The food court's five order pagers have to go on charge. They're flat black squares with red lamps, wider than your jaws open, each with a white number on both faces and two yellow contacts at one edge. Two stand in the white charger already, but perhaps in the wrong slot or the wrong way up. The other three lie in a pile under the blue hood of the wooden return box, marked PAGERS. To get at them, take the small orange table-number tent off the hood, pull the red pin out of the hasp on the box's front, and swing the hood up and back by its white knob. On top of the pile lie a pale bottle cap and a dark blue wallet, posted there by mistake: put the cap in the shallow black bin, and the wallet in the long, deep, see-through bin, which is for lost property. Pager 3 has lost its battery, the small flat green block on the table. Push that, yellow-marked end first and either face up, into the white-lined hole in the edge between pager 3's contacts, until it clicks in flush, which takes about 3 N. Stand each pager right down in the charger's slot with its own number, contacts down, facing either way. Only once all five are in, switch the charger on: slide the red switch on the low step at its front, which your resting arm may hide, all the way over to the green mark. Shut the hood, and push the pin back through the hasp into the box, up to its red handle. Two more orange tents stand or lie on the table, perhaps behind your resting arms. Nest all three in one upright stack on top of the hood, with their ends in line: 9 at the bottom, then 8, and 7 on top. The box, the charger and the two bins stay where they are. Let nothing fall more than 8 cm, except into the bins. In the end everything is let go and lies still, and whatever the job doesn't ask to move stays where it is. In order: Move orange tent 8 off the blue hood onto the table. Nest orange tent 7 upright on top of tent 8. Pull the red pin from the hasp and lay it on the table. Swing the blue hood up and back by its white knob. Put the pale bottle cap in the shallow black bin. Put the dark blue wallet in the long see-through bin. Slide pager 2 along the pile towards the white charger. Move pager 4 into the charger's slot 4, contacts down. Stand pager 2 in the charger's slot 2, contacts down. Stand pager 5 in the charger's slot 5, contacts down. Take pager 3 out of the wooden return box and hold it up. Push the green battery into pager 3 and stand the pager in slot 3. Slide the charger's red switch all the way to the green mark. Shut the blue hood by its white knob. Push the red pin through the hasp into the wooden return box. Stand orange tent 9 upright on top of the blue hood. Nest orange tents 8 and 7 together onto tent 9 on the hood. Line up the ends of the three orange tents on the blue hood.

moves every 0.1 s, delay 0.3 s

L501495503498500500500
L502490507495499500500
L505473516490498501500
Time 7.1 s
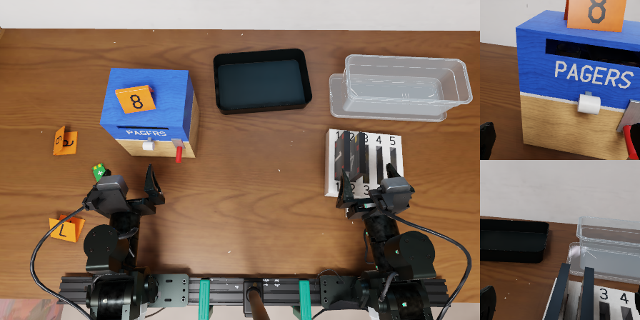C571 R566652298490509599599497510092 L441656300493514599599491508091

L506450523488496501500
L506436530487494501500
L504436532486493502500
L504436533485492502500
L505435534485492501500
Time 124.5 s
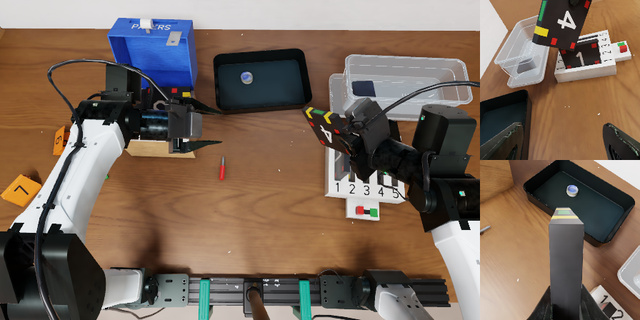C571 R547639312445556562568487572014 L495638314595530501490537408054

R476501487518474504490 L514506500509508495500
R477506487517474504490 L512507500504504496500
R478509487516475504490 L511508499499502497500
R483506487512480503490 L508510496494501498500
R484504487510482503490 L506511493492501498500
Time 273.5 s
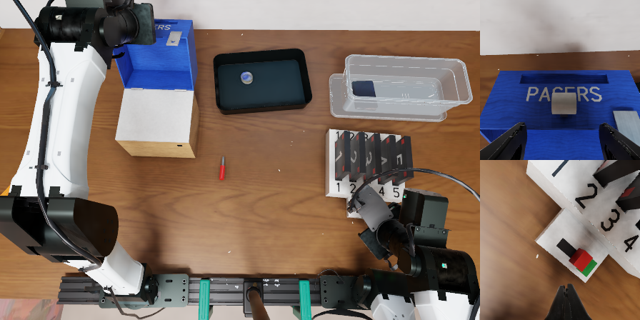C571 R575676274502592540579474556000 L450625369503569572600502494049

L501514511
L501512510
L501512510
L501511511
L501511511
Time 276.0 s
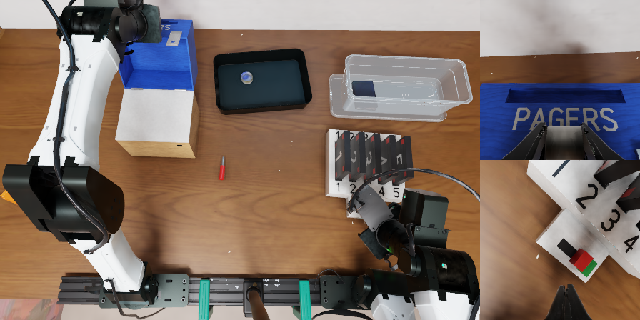C571 R575676274501592540579474556000 L450632376503569572600502494022

L500501499500500500505
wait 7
L500502499
L500502499
hold
hold
L500497488
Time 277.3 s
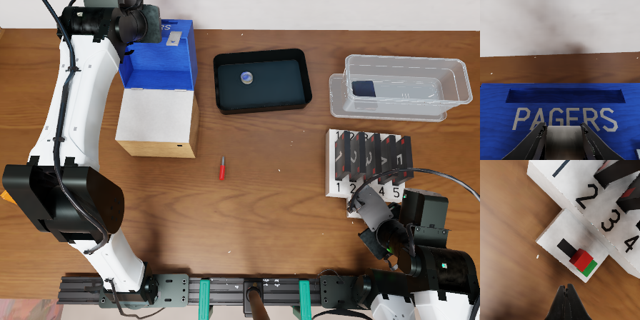C571 R575676274501592540579474556000 L450632376503569572600502494022

L499493477500500499500
L498490464501500500500
L498491456
L498495463500500500500
L498500464
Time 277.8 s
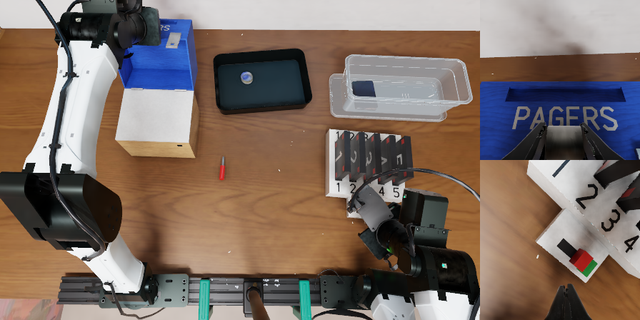C571 R575676274501592540579474556000 L450630371503567574600502494022

L498503462501500499500
L498504465
L498509463
L498512463500500500500
L499512467
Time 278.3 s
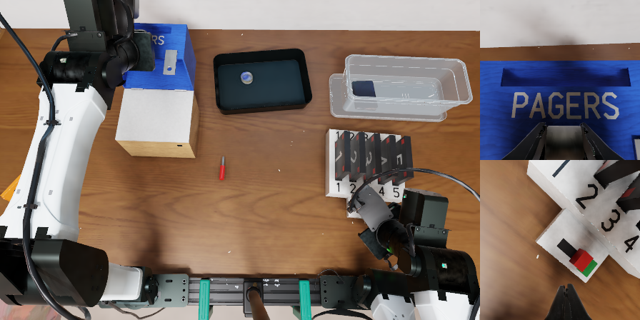C571 R575676274501592540579474556000 L449628355503565576600502495022

L498517467500500500500
L498520468
L498520469
L498524471499500500500
L498527472501500500500
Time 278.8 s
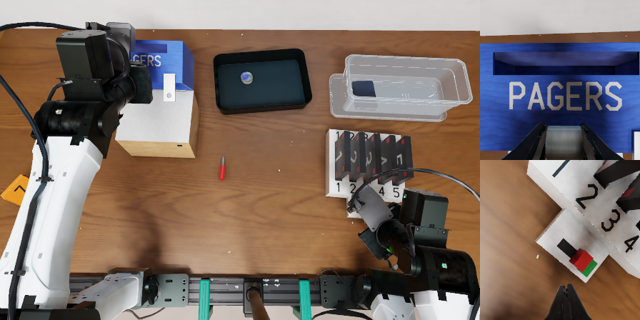C571 R575676274501592540579474556000 L448632339503562578600502495022

L498527475
L498531477499500500500
L498533479500500500500
L499532480
L499535483499500500500
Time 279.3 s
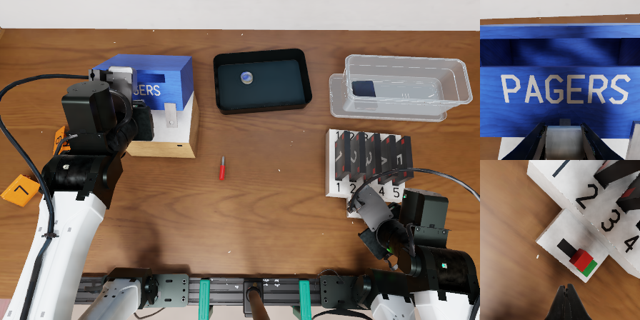C571 R575676274501592540579474556000 L448640328503559580600502495022

L499531488
L498530490501500500500
L499521494
L499512499
L499505501504500499500
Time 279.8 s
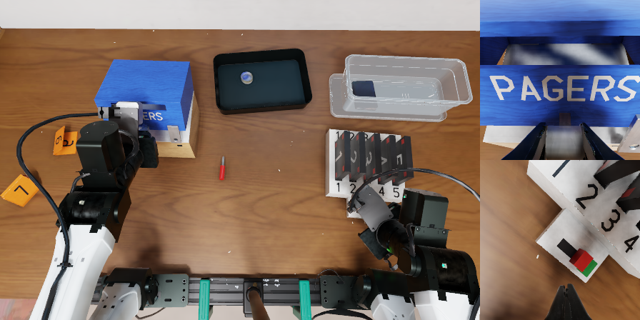C571 R575676274501592540579474556000 L447655319503560580600502495022

L499504501504500499500
L500501501504501500500
L500499502504501500500
L500499502503501499500
L500500501
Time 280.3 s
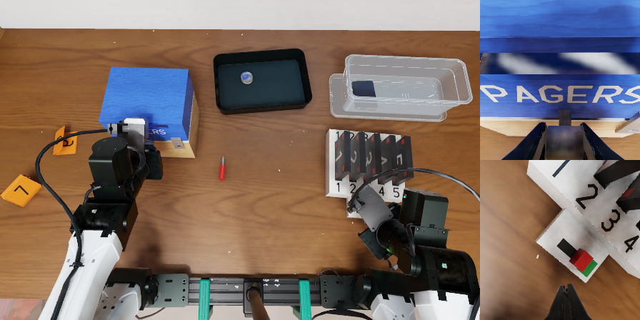C571 R575676274501592540579474556000 L447662317503560580600502495022

L500500501
L500501501
hold
hold
hold
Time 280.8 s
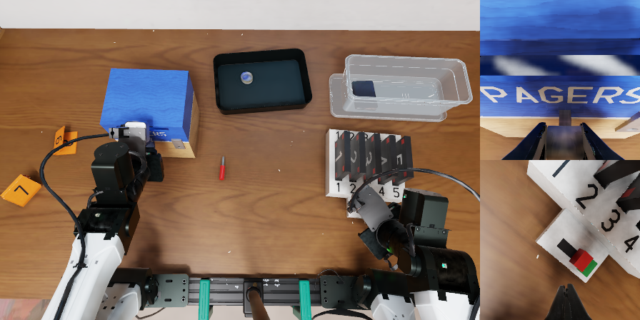C571 R575676274501592540579474556000 L447663317503558582600502495022

hold
R495495504501499502540 L501501501500500500533
R490491507502497505540 L501501501500500500533
R481482514504495509540 L500499501501500500517
R474477518505494512540 L500496501
